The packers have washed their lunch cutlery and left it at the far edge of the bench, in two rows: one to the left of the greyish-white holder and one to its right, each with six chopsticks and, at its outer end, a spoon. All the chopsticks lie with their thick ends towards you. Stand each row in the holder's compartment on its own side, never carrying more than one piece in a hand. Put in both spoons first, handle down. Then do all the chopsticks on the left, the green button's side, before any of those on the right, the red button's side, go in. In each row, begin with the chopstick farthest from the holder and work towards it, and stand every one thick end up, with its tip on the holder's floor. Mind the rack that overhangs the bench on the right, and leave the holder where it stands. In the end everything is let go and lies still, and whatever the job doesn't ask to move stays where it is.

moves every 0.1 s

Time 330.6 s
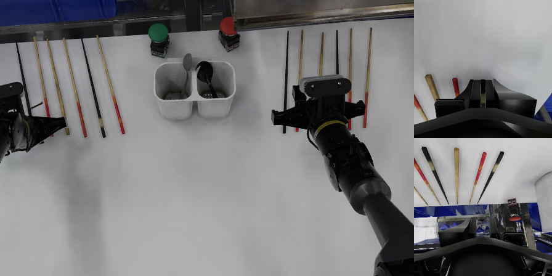C572 R549732352487559580401495488020 L414752338490596526404498473005

R568540488459518495500 L505474498500499498500
R565543481459515498500 L519462500505492490496
R563544476459513499500 L533453504511486483496
R554539475465510499500 L548440507511478473496
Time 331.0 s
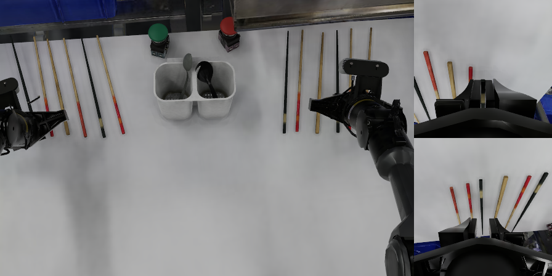C572 R569743349500585553400496507020 L419742338498595530407509463005

R546533475469507500500 L556433506509472465496
R532525478476504501500 L559426505502471461496
R522518480481503501500 L560420505498472459496
R511512482486502501500 L559416504494476459496
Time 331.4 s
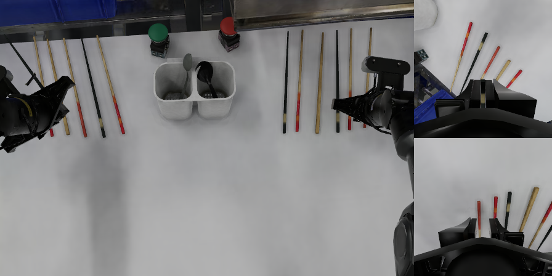C572 R580749346502593537401497513020 L435722339522591535434541437005

R505509484489501501500 L559415501492479459496
R503507485491501501500 L558413499491482458496
R502507485492501501500 L558411498490484457496
R502507485492501501500 L558408498490484455496
